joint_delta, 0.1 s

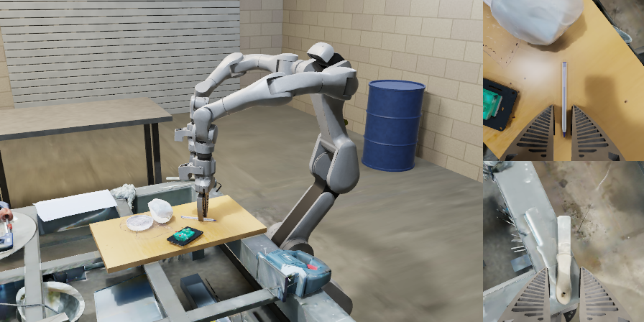R joints 25 -64 -118 -102 154 -26 -59, 502 -308 30, 15 -5 -99, -32 -95 0, 56. L joints -28 18 128 -59 -116 63 -1, 571 149 22, 4 -2 -100, -56 -83 -1, 31. Camera 984 1676 823, -33 -88 -34, -94 35 0

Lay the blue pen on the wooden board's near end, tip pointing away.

R500500500500500500500499 L499494502506496495498499
